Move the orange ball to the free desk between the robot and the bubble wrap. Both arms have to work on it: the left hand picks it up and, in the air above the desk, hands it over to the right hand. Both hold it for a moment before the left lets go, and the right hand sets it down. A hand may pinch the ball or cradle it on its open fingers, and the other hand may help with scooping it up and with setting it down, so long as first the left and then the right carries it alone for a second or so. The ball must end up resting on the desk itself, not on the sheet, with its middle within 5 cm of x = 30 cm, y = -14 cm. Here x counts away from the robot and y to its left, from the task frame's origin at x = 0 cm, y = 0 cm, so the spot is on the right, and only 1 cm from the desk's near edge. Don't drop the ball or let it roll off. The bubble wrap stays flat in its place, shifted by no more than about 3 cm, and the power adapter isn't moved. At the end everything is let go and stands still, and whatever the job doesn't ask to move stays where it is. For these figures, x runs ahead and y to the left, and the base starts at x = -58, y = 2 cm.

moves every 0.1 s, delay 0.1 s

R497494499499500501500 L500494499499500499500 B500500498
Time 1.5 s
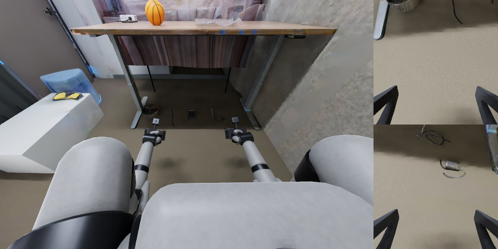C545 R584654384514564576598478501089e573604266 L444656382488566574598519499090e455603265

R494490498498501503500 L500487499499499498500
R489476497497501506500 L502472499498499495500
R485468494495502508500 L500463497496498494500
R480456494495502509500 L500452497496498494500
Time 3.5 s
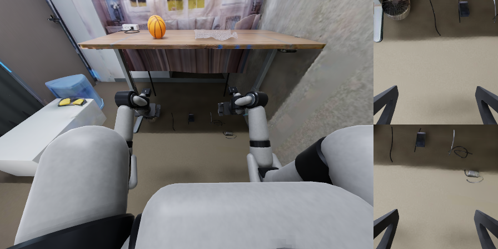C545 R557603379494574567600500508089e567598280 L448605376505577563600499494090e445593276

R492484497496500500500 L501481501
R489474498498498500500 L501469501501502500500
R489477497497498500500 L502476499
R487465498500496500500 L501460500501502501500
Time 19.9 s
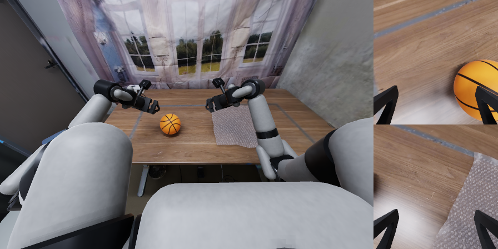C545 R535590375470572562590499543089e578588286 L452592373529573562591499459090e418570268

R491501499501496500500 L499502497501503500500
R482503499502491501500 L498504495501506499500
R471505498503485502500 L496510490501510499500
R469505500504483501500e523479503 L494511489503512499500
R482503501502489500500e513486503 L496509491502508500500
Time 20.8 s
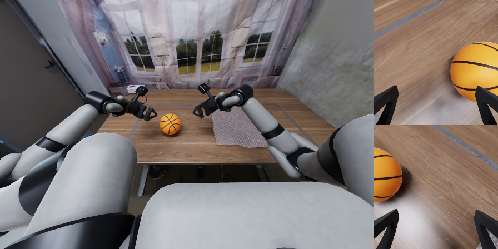C545 R515596372446567551569501572089e589579287 L451597368547567558579499438090e411564257

R476505501503481502500 L494517488502513498500
R476505500504481502500 L495517488501512498500
R483506501504481502500 L496517488501512497500
R486508500502481503500 L497515490502513497500
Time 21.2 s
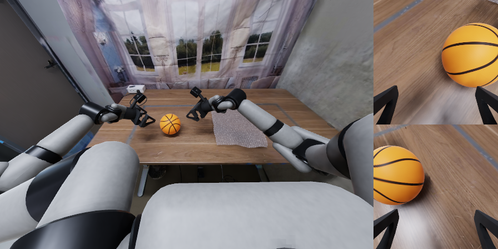C545 R504600371431562537547500588089e592572289 L450602364559562551566499425090e409563253

R493509501502481503500 L498517491502513497500
R496510500502481503500 L500518492501513497500
R498512499502481503500 L503520492501513496500
R498512499501481503500 L503517494502512496500
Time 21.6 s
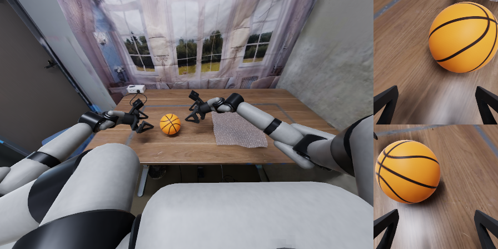C545 R501604371420558518522500598089e591569291 L449609361570559541551499414090e410564252

R495512498501481504500 L504515495502512496500
R494509498501482504500 L504514496502512496500
R495504499501488502500 L503508498501508497500
R497502501501490502500 L503506499501506498500
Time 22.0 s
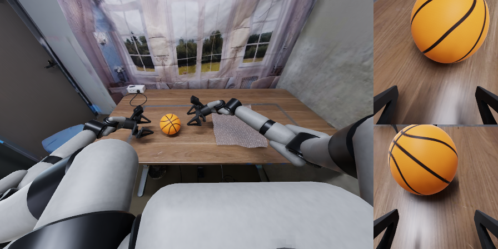C545 R500611369416554498498501600089e588570293 L450616358578554531537499407090e412569254

R497499502501490502500 L503505498501506498500
R499502502501491501500 L503508498501506498500
R498501501501492501500 L503508497500506498500
R498499502501494502500 L503505498500505499500
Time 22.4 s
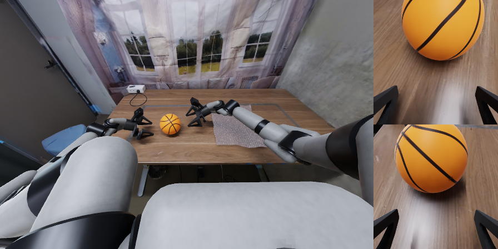C545 R499614369416552488486500599089e583570295 L450619358582552525530499405090e414571256

R498499502501494502500 L502504499501504499500
R498501500501493501500 L503505498501505498500
R498501500500494500500 L503506498500504498500
R498497502500497500500 L503503499
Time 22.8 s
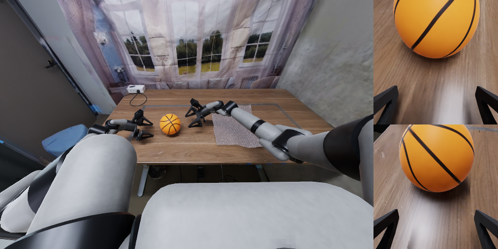C545 R499615369416550481478500598089e580571297 L451621357584550521525500403090e416573258

R499494503 L502499500
R500495502
R500496501
R500496501
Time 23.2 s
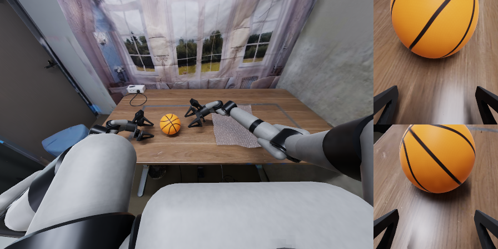C545 R499615369416550480477500597089e579571298 L451622357584550520524500403090e417574259

R500497501
R500498501
hold
hold
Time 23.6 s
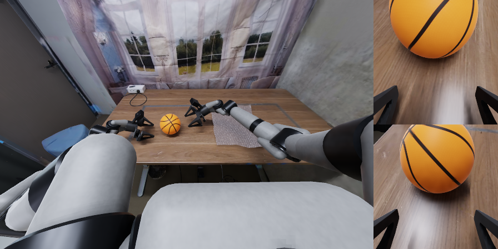C545 R499615369416550480477500597089e578571298 L451622357584550520523500403090e417574259

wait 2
R495502499 L507502502
R489505498 L515506504
R482508497 L525509506
R480510495 L526509507
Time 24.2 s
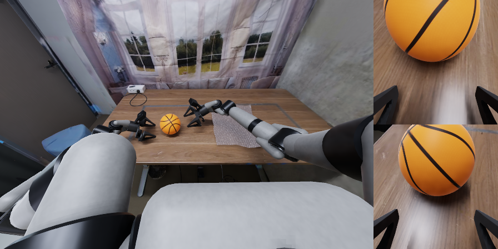C545 R497615369416551479476500597089e577571298 L455624358584550519522500403090e418575260

R481509495 L522506507
R485508495 L519501507
R489507496 L516500507
R490507497 L515500505
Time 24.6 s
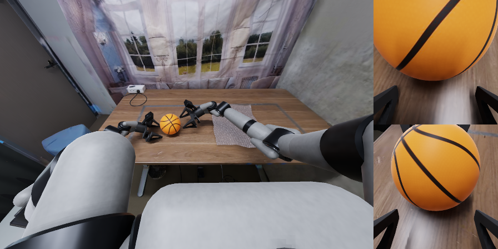C545 R490617368416550479475499597089e574572299 L462627360584550519523499403090e420578262

R493507497 L509499504
R494506497 L507498503
R494505497 L507498503
R493505497 L510499503
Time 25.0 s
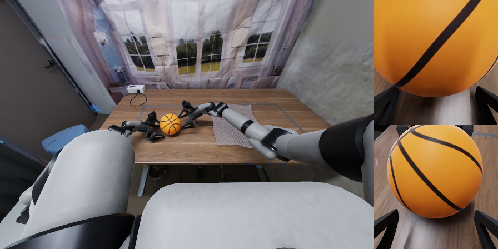C545 R488617368416550479475499597089e572572299 L466627361584550519523499403090e421579263

R493505496 L510499503
R494506497 L509499503
R494506497 L508498503
R495505497 L505498502
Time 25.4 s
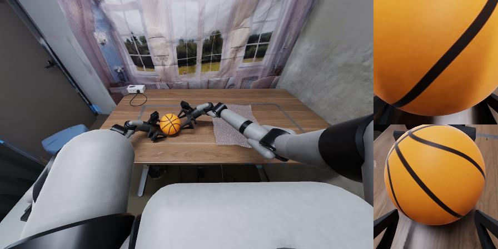C545 R486618367416550479475499597089e571573299 L468627361584550519523499403090e422579263

R497505497 L503499501
R499505498 L502499501
R499504498 L502499501
R499504498 L502499501
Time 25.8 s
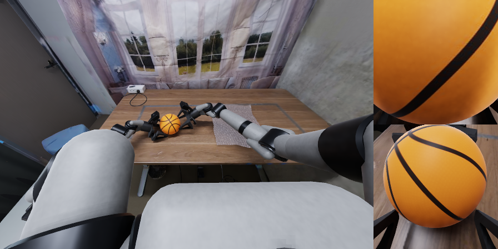C545 R485618367416550479475499597089e571573299 L469627362584550520523500403090e422580264

R499503498 L502499501
hold
hold
hold
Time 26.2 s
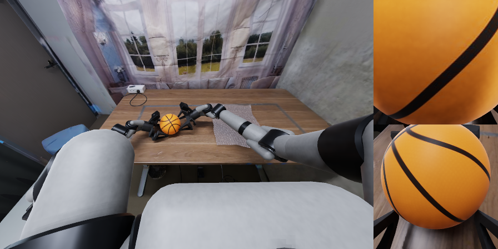C545 R485619367416550479476500597089e571573299 L470627362584550520523500403090e422580264

hold
R500495500 L500496500
R500491500501500501500 L500492500500500499500
R500483501 L501485500500500496500
R501478502 L502481501501500495500
R501472501 L502477501502500492500
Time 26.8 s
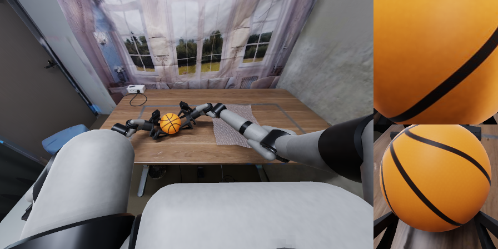C545 R485617366416550480476500597089e573573299 L471624362586547520523499403090e422580263

R501466502501500499500 L503475501502500489500
R501461502502499498500 L506473500503500485500
R502458502502499497500 L508471500504501482500
R503457501502500497500 L510471500505501480500
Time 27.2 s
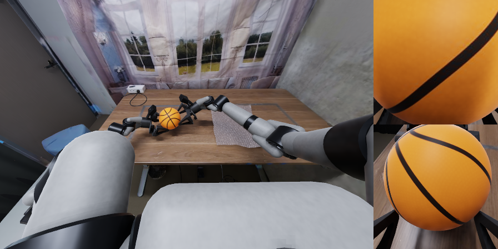C545 R486606366417552480477500597089e576569300 L472614363592533523524499403090e422581262

R503458500 L511472499505501480500
R502460499501499498500 L510472499504501480500
R503461499 L510472499504501480500
R503459499502500499500 L511471499505501480500
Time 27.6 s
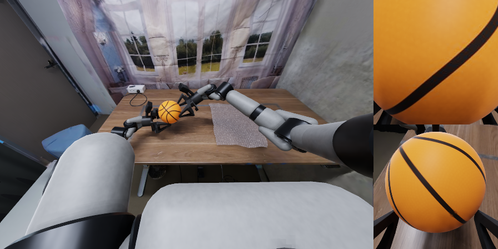C545 R487592366419555481477500597089e580562301 L477603364597506523523498403090e427586262

R504459498 L512471499505501480500
R506461498501500499500 L512471499505501480500
R507463498 L512471498505500480500
R510465496 L513472497505501480500
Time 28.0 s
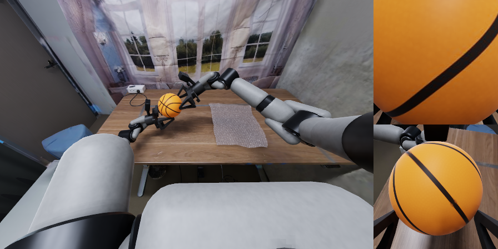C545 R488579366420557483478499598089e583556302 L482592364595479522522498403090e433592262

R513467495500500501500 L515473495505501480500
R523471494500501503500 L519475493505502482500
R531475494499502505500 L523477491504502483500
R530481495499502505500 L519481492503502486500
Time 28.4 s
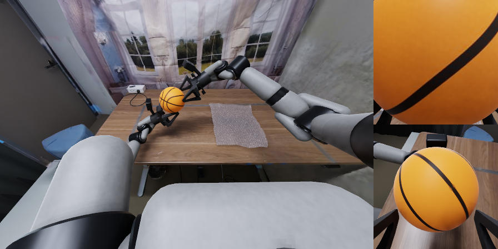C545 R494567364418555484479498598089e588552300 L489583362587455519521499402090e441597263

R531489492498502505500 L519483492503502489500
R532488489498501507500 L520485492503501490500
R536487490499502507500 L523484490502502489500
R537493488499502507500 L525488489501503492500
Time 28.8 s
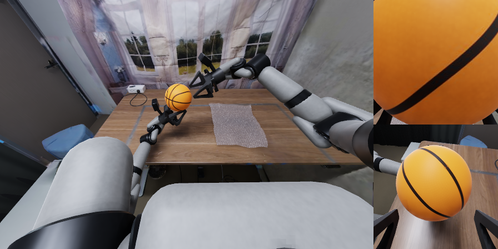C545 R506561361413548486483498599089e598553293 L498577359580442514517499401090e447601262

R536497484499502507500e525512472 L526491488501503495500
R528500488499502505500e518511477 L520493490501502497500
R527503486498502505500 L521495490501502498500
R529501482499502507500 L524496488500502499500
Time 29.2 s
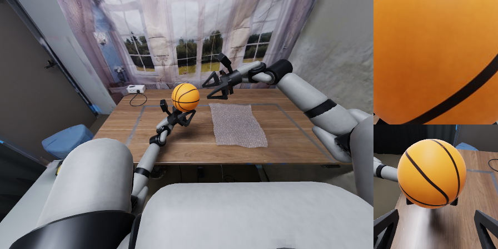C545 R519560357409540490488498599089e607556284 L508574355577437510512499401090e451603261

R534501483500504507500 L529495486501504498500
R535504484499505506500 L528496486501504498500
R534505483499504506500 L528496486500504499500
R531505483499504505500 L526497487500503499500
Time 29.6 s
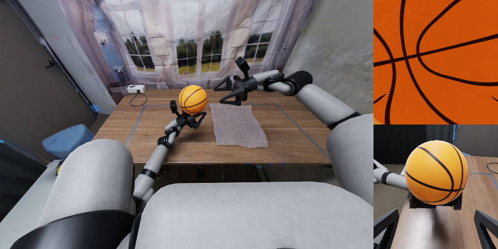C545 R532560351405531493492498600089e615557272 L520573350576436505506499400090e455604261

R519505488499502503500 L516497492e510503498
R514504490499501503500 L512498495500501499500
R515499491500501504500 L513498494500502499500
R515500490500502503500 L514497493
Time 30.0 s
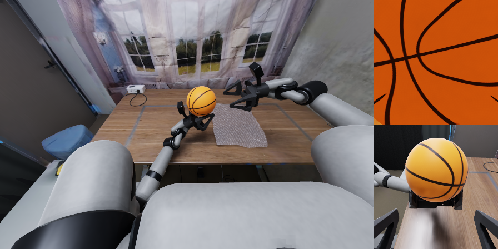C545 R540562347404526497497499600089e619557263 L528572346576435503503499400090e458605260

R511502490 L512498494
R508502491500500502500 L508499496500501499500
R506500494 L506499497
R505498495501500502500 L505499498
